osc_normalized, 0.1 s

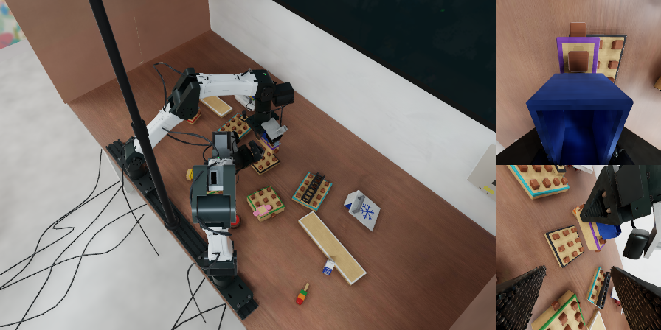R 317 -6 110, 78 12 -61, 60 -42 68, 91. L 428 56 90, 1 -1 -100, -100 9 -1, 31. Camera -168 -549 1070, 38 44 -81, 76 -65 0

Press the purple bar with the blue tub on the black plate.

[0.003, 0.004, 0.006, 0.004, -0.003, 0.001, -1.00, -0.003, -0.007, -0.021, 0.002, 0.004, 0.000, 1.00]
